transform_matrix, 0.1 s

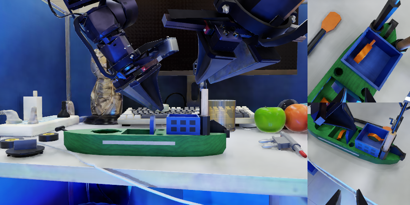R 256 -83 131, 75 30 -58, 38 -93 0, 17. L 400 -18 89, 19 -56 -81, -83 -53 17, 20. Camera -33 -16 111, 100 0 -4, 0 -100 0
right matrix: 0.537 0.377 0.754 0.256 0.222 -0.926 0.305 -0.083 0.814 0.004 -0.581 0.131; gripper: 0.017
left matrix: 0.519 -0.833 0.192 0.400 -0.639 -0.527 -0.560 -0.018 0.567 0.168 -0.806 0.089; gripper: 0.020

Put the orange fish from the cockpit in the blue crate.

right matrix: 0.538 0.377 0.754 0.256 0.223 -0.926 0.305 -0.083 0.813 0.004 -0.582 0.131; gripper: 0.016
left matrix: 0.729 -0.627 0.276 0.400 -0.489 -0.758 -0.431 -0.005 0.479 0.179 -0.859 0.089; gripper: 0.021
